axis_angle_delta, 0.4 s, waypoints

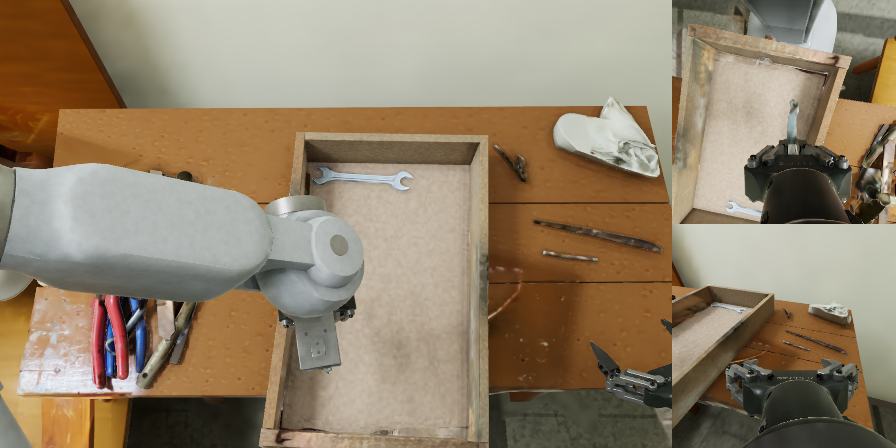R 307 -336 119, 79 23 -57, 28 -96 0, 102. L 321 73 122, 7 -4 -100, -14 99 -5, 15. Camera 111 55 943, 40 0 -92, -1 -100 0

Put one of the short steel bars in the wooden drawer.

left position: -5.8 -8.6 -0.8; rotation: 0.20 -0.18 -0.96 13.1; gripper: 0.0
